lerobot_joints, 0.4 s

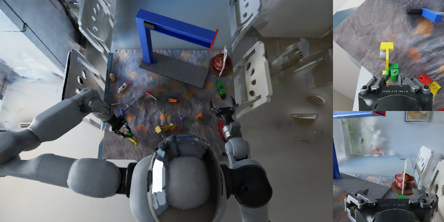R joints -105 72 32 127 13 -14 -1, 423 -230 161, 95 13 -27, 14 -99 1, 102. L joints -19 -7 87 -115 165 10 -65, 230 237 98, -28 -41 -87, 83 -56 0, 29. Camera -8 28 1217, 31 1 -95, 2 -100 -1
{"right_j1.pos": -105.1, "right_j2.pos": 72.1, "right_j3.pos": 32.3, "right_j4.pos": 127.3, "right_j5.pos": 13.4, "right_j6.pos": -13.9, "right_j7.pos": -1.0, "right_grip.pos": 100, "left_j1.pos": -19.3, "left_j2.pos": -6.7, "left_j3.pos": 86.7, "left_j4.pos": -115.0, "left_j5.pos": 164.6, "left_j6.pos": 9.9, "left_j7.pos": -65.4, "left_grip.pos": 28}

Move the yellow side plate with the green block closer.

{"right_j1.pos": -105.1, "right_j2.pos": 72.1, "right_j3.pos": 32.3, "right_j4.pos": 127.3, "right_j5.pos": 13.4, "right_j6.pos": -13.9, "right_j7.pos": -1.0, "right_grip.pos": 100, "left_j1.pos": -19.6, "left_j2.pos": -5.5, "left_j3.pos": 86.0, "left_j4.pos": -116.0, "left_j5.pos": 161.5, "left_j6.pos": 3.5, "left_j7.pos": -62.7, "left_grip.pos": 0}
